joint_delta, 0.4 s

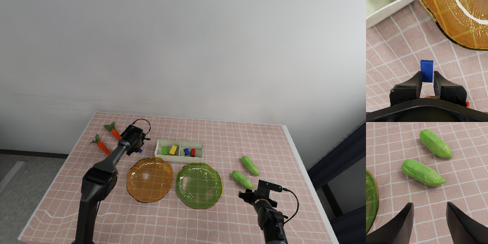R joints -12 59 -31 1 24 -1, 273 -353 142, 65 -13 -75, -20 -98 0, 39. L joints -10 132 -115 11 66 -79, 511 235 64, 24 15 -96, -89 44 -15, 18. Camera -41 -44 903, 68 3 -73, 7 -100 3

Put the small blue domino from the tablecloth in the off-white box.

R500500500500500500501 L464472463455509620488
